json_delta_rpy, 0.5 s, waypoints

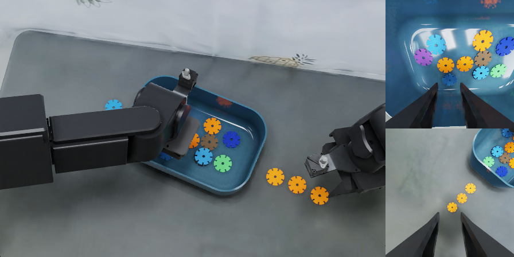R 367 -174 99, -26 34 -90, 88 46 -8, 38. L 414 102 36, 0 -1 -100, -28 -96 1, 40. Camera 100 10 1030, 33 5 -94, 15 -99 0

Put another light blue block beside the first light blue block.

{"right": {"position": {"x": 0.1, "y": 0.0, "z": 0.1}}, "left": {"position": {"x": -0.8, "y": 1.0, "z": -13.0}, "rotation": {"roll": 0.4, "pitch": -0.2, "yaw": -0.5}, "grip": 0.41}}
